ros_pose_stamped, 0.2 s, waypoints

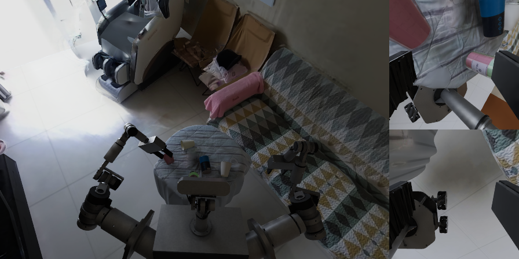R 348 -441 175, 1 2 -100, 0 -100 -2, 72. L 438 204 149, -14 -62 -77, -16 -76 64, 72. Camera -170 28 1333, 56 1 -83, 3 -100 2
right_pose: {position: {x: 0.3480, y: -0.4407, z: 0.1753}, orientation: {x: -1.000, y: 0.002, z: -0.005, w: 0.008}}
right_gripper: {position: 0.0720}
left_pose: {position: {x: 0.4384, y: 0.2043, z: 0.1486}, orientation: {x: 0.936, y: -0.098, z: -0.039, w: 0.336}}
left_gripper: {position: 0.0719}

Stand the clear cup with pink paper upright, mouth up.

right_pose: {position: {x: 0.3480, y: -0.4408, z: 0.1752}, orientation: {x: -1.000, y: 0.002, z: -0.005, w: 0.008}}
right_gripper: {position: 0.0713}
left_pose: {position: {x: 0.4657, y: 0.2231, z: 0.1546}, orientation: {x: 0.965, y: 0.081, z: -0.086, w: 0.234}}
left_gripper: {position: 0.0720}
